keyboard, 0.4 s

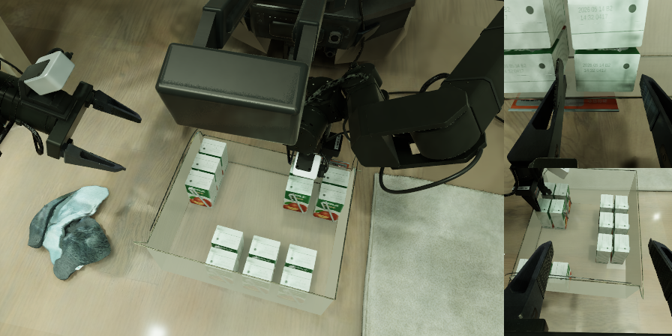R -183 447 315, 90 41 -17, -19 0 -98, 80. L 111 663 413, -3 99 -10, -96 0 28, 59. Camera 768, 0 86 52, 100 0 0

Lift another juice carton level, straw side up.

R> x1 L> a1 f20 s2 x1
